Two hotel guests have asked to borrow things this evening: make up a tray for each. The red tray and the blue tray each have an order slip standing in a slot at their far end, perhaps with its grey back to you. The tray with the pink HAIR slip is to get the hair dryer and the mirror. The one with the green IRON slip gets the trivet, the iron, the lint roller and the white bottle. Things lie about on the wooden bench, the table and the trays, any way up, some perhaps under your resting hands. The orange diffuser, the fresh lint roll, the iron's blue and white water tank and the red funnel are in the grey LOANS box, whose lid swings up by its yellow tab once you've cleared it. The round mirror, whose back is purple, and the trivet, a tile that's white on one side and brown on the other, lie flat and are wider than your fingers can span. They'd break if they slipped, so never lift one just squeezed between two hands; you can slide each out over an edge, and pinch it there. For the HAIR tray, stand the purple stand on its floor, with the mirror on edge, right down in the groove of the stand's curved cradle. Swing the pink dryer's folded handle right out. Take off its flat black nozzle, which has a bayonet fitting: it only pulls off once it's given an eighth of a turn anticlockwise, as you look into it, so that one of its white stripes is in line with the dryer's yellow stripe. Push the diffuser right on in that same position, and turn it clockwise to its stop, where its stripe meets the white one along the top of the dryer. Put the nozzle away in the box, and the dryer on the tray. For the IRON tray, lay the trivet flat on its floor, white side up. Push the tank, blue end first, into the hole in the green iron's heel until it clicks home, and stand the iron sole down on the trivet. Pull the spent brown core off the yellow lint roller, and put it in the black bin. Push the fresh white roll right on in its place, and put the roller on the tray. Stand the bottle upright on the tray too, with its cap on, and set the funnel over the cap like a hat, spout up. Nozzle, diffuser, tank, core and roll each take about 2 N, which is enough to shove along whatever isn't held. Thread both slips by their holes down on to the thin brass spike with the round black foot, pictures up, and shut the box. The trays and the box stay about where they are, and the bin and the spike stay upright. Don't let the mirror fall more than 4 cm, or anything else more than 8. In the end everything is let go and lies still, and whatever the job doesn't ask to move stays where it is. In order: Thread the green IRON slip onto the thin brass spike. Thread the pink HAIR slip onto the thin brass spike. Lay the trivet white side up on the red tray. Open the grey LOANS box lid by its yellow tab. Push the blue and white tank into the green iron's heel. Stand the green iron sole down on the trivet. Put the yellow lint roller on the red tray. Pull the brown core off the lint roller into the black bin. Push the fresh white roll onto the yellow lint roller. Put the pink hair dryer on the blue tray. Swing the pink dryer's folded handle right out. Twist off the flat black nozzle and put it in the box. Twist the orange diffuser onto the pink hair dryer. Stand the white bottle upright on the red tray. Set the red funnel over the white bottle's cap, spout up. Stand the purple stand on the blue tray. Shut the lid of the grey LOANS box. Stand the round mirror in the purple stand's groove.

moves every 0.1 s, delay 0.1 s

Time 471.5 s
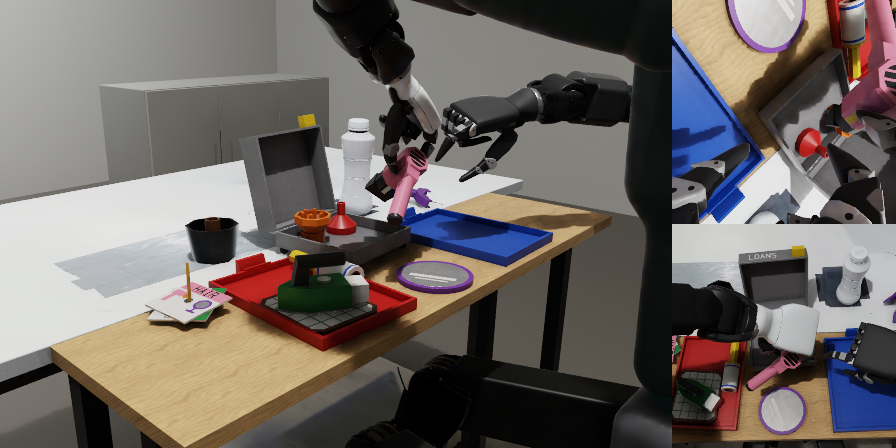C517 R546555498440578483426438473053e649533524 L526549483492600504573503569041e493475414

R488491505490501498500 L517485484502506501490e504479494
R481492501489500498500 L506491494501502502490e506483499
R476492496487499497500e473493505 L499495501
R476492495490499498500e474491505 L499498501
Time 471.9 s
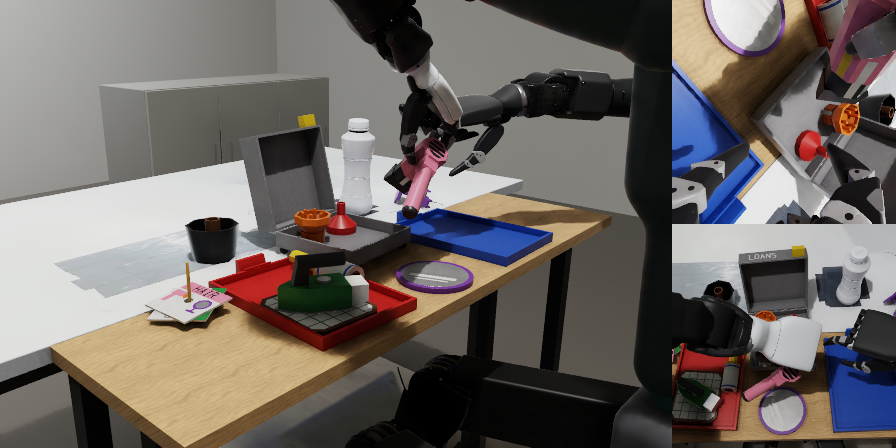C517 R541553500444578472422439486053e644530526 L532545478492599506577502564041e494470412

R479492496495499499500
R482492496496499500500
R485495494496499500500 Le505492504
R488498494496499500500 Le506491504
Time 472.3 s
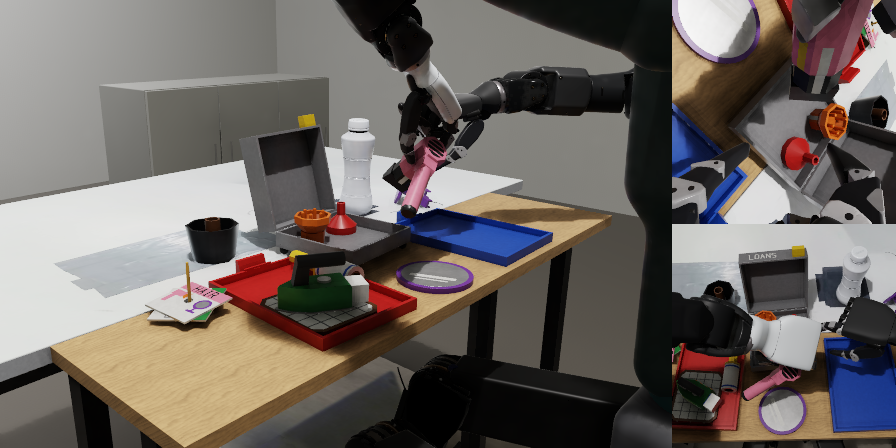C517 R533551500445576466421439491053e636528527 L531545478491599507576503565041e494469412

R490498494497499500500
R491498495497499500500e489493502 L502499501
R491498495497499500500e489492503
R491497497
